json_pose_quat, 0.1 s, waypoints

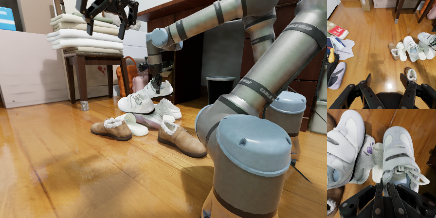R 617 -170 187, 7 -20 -98, 42 -88 21, 14. L 371 280 414, 47 0 -88, 0 -100 -1, 88. Camera -64 522 339, 66 -71 -26, -73 -68 0
{"right": {"position": [0.617, -0.170, 0.187], "rotation": [0.105, 0.970, 0.219, 0.010], "gripper": 0.014}, "left": {"position": [0.371, 0.280, 0.414], "rotation": [0.003, -0.970, 0.001, -0.242], "gripper": 0.088}}

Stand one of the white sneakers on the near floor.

{"right": {"position": [0.617, -0.170, 0.270], "rotation": [0.105, 0.970, 0.219, 0.013], "gripper": 0.000}}
